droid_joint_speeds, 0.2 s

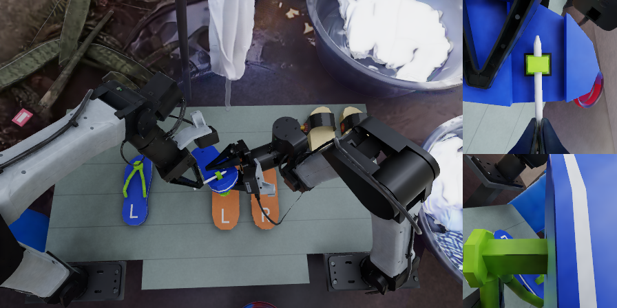R joints 36 125 42 71 -73 -59, 216 20 229, -32 95 -6, 62 26 74, 49. L joints -35 103 77 -66 45 19, 194 56 281, -43 -56 -71, -63 -38 68, 4. Camera 55 3 883, 31 -3 -95, -3 -100 2

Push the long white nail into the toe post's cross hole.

[0.00, 0.00, 0.00, 0.00, 0.00, 0.00, 0.92, -0.02, 0.06, 0.07, 0.01, 0.00, -0.04, 1.00]
